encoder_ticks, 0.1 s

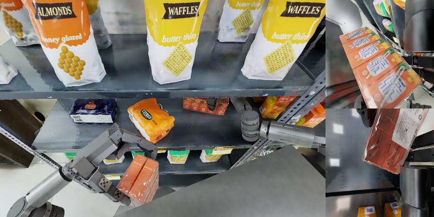R joints 119 -55 28 74 -47 -53 -84, 482 -512 83, -12 -11 -99, -49 87 -3, 36, tips -109 -17 160, -126 -92 133, -98 -105 133, -51 -80 43, -35 -101 42. L joints -78 -101 -80 91 -97 -64 -116, 196 -4 250, -63 -48 -61, 73 -64 -24, 70, tips -104 8 160, -144 126 138, -109 133 144, -47 83 41, -29 104 41. Torso joints 14. Base. Head -20 50. Camera 32 -23 706, 61 -23 -76, -34 -94 1
3403,1420,2369,2886,1512,1445,1087,36,-109,-17,160,-126,-92,133,-98,-105,133,-51,-80,43,-35,-101,42,1161,901,1136,3087,947,1316,731,70,-104,8,160,-144,126,138,-109,133,144,-47,83,41,-29,104,41,14,0,0,2048,1821,2617

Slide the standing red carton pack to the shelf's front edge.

3329,1486,2379,2974,1458,1465,1121,20,-108,-17,160,-126,-92,133,-97,-105,133,-51,-80,43,-35,-101,41,1161,901,1136,3087,947,1316,731,45,-104,8,160,-144,126,138,-110,134,145,-47,83,40,-29,104,40,14,0,0,2048,1822,2617
